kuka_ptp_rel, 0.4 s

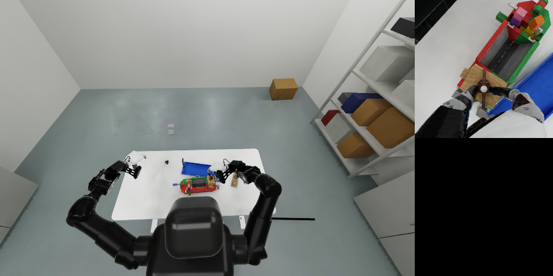R joints 110 -26 -53 81 -48 -6 30, 414 -100 147, -30 38 -88, 77 64 1, 12, tips -1 130 191, -1 164 211, -15 121 160, -37 126 155, -59 132 151. L joints -92 61 24 -68 89 1 -18, 511 375 185, 19 -9 -98, 89 -41 21, 72, tips 4 87 198, 5 187 209, 18 115 159, 40 119 155, 62 123 151. Camera -51 -45 1141, 63 -3 -77, -3 -100 2

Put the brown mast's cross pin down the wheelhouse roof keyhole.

R: PTP_REL {A1 -1.73, A2 -0.77, A3 2.89, A4 -1.80, A5 -2.98, A6 1.83, A7 0.92}
R: GRIP(0.0)
L: GRIP(76.6)
